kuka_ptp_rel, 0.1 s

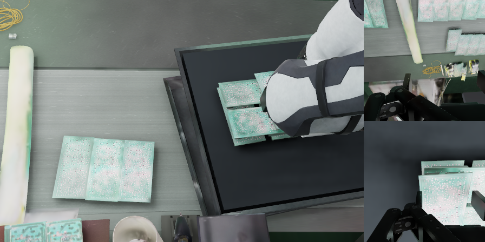R joints 9 2 -4 -147 2 162 -7, 509 -252 142, 23 4 -97, -16 99 1, 68. L joints -1 -64 11 -160 8 126 2, 350 360 411, 50 0 -87, 1 100 1, 88. Camera -4 18 852, 56 -7 -82, -4 -100 6

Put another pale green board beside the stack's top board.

R: PTP_REL {A1 0.46, A2 -2.14, A3 0.86, A4 0.10, A5 -1.25, A6 -2.44, A7 2.49}
R: GRIP(70.3)
L: GRIP(87.8)
